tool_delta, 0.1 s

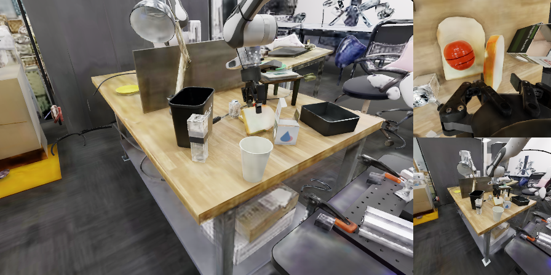R 177 368 834, 11 93 -34, 30 -35 -88, 61. Camera 444, -1 50 87, 100 3 0

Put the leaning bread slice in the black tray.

R503518498500500500499
